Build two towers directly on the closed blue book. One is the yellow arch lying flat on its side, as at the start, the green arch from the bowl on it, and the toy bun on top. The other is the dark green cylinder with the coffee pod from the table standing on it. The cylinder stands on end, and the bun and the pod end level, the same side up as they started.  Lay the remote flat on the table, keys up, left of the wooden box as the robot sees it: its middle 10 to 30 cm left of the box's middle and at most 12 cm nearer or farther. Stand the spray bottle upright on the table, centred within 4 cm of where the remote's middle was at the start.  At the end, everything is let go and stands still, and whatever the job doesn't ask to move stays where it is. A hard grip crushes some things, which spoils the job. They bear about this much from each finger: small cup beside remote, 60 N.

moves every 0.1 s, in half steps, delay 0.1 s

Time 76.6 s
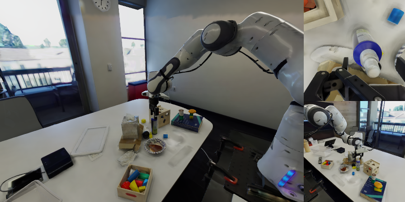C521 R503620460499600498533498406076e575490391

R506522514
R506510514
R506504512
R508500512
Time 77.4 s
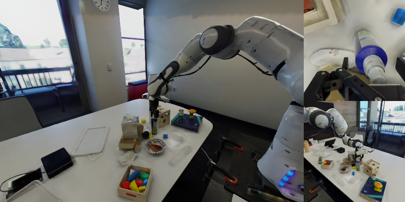C521 R504623461499600498533499406076e575493392

R502502504
hold
hold
hold
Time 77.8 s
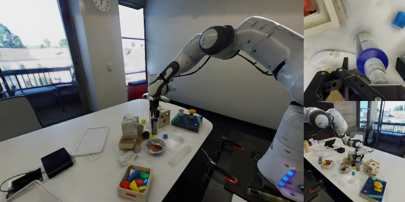C521 R504623462500600499534499406076e575493392

hold
hold
hold
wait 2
R500500498500502500460
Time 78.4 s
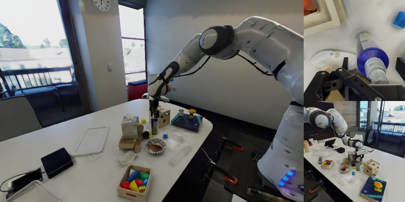C521 R504623462500600500534500406076e574493392

R500498498500502500460
R500498498500502500460
R500500498500502500460
R500500498500502500460
